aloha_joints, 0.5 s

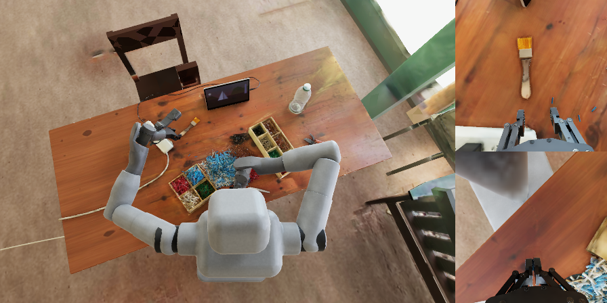R joints 91 22 -118 -115 17 15 56, 180 -11 48, -30 11 -95, 38 93 -1, 3. L joints -34 54 29 -93 -20 63 -50, 502 285 112, 39 -33 -86, -65 -76 0, 37. Camera 17 36 1271, 31 -1 -95, -1 -100 0
[-0.601, 0.947, 0.502, -1.620, -0.344, 1.106, -0.867, 0.51, 1.588, 0.388, -2.059, -1.999, 0.288, 0.256, 0.979, 0.04]

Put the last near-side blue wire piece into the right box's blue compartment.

[-0.601, 0.947, 0.502, -1.620, -0.344, 1.106, -0.867, 0.51, 1.697, 0.692, -2.047, -2.045, 0.313, 0.137, 1.074, 0.00]
